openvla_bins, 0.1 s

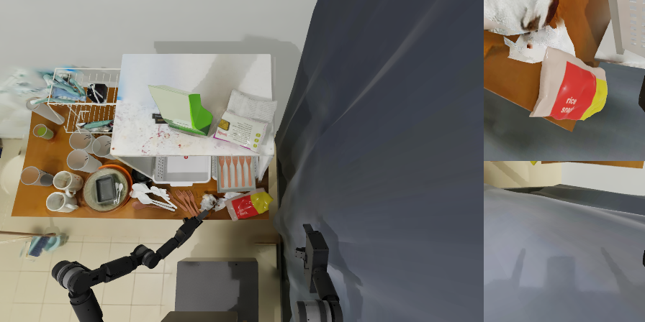R 220 265 938, -1 -34 94, -2 -94 -34, 86. L -188 270 1317, 57 -45 68, 39 -59 -71, 86. Camera 1458, 0 -25 -97

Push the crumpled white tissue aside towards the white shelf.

128 128 128 128 128 128 255 129 128 133 128 127 125 255
